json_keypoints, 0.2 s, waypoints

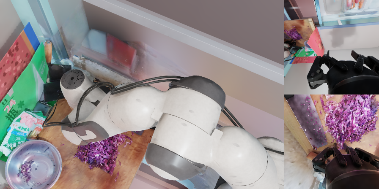R 579 -283 14, -1 -1 -100, 36 93 -1, 34. L 350 306 399, 50 2 -87, 2 100 3, 88. Camera 204 31 1250, 19 -37 -91, -89 -46 0
{"right": {"points": [581.1, -282.8, 134.5, 569.6, -308.8, 14.8, 589.1, -258.0, 14.2]}, "left": {"points": [289.9, 303.4, 502.5, 350.6, 359.8, 400.4, 348.9, 252.3, 396.7]}}

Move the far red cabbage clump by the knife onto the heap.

{"right": {"points": [580.5, -283.6, 133.4, 571.4, -306.4, 13.6, 588.6, -261.6, 13.3]}}
